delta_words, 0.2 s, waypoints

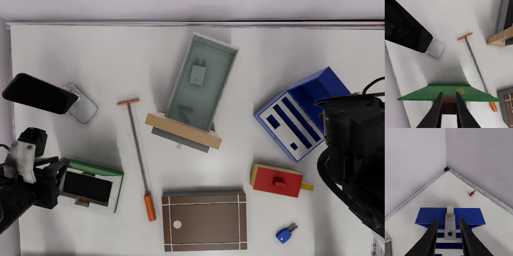R 318 404 11, 56 65 51, 67 0 -74, 40. L -303 428 -114, 8 94 33, 97 0 -24, 22. Camera 599, -2 100 -8, 100 2 0

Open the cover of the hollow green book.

R tipaway 0 open 1 L right 8 down 15 away 29 tipaway 0 close 2
